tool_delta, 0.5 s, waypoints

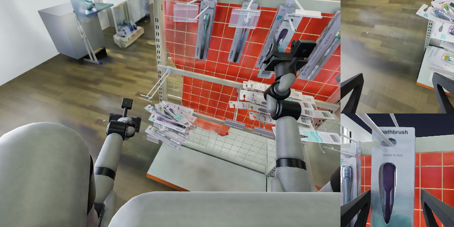R 384 246 567, 13 -46 88, 99 0 -15, 62. L -210 610 537, -11 66 75, 98 21 -3, 89. Base. Camera 1305, 0 72 69, 100 0 0

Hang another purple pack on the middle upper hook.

R509498482502500501502 L500500499 B500500500
